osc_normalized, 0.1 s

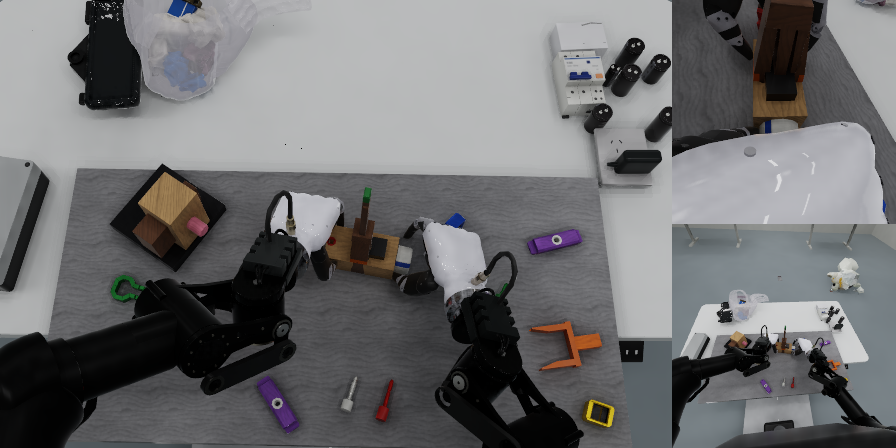R 459 -84 58, 29 73 -61, 95 -26 14, 51, tips -57 105 188, -62 178 204, -63 120 151, -83 124 141, -103 129 132. L 471 9 69, -5 -49 -87, 99 -12 1, 50, tips 36 105 188, 38 189 198, 43 127 147, 64 131 139, 85 135 132. Camera 150 3 977, 36 1 -93, 2 -100 0

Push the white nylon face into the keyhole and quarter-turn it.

[-0.010, -0.007, -0.009, -0.010, 0.008, 0.008, -0.22, 0.000, 0.000, 0.000, 0.000, 0.000, 0.000, 0.000, 0.000, 0.000, 0.000, 0.000, 0.000, 0.000, 0.000, 0.000, 0.000, 0.000, 0.000, 0.000, 0.000, 0.000, 0.97, 0.000, 0.000, 0.000, 0.000, 0.000, 0.000, 0.000, 0.000, 0.000, 0.000, 0.000, 0.000, 0.000, 0.000, 0.000]
